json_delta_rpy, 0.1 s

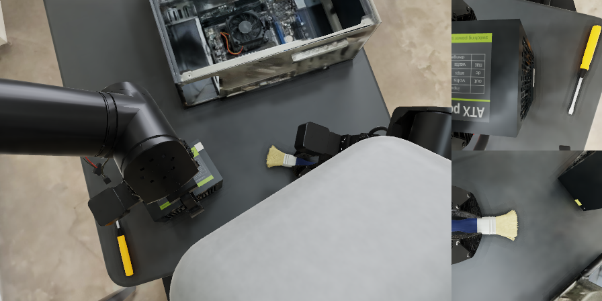R 239 -148 17, 21 36 -91, 87 -50 0, 20. L 258 104 79, 0 1 -100, 97 26 0, 89. Camera 154 41 883, 18 -5 -98, -29 -96 0

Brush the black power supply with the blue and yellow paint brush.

{"right": {"grip": 0.00}, "left": {"grip": 0.52}}
